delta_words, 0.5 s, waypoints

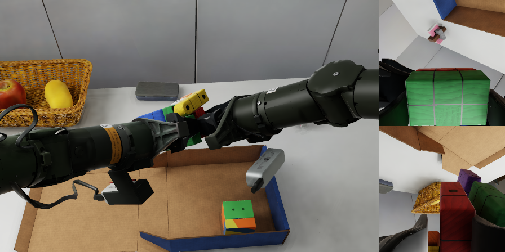R 27 434 384, -71 63 32, -57 -23 -79, 32. L -22 434 366, 67 47 57, -71 63 31, 71. Camera 652, 0 75 66, 100 0 0

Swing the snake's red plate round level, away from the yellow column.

R left 3 up 1 near 2 tipaway 0 close 23 L right 0 tipaway 0 close 16
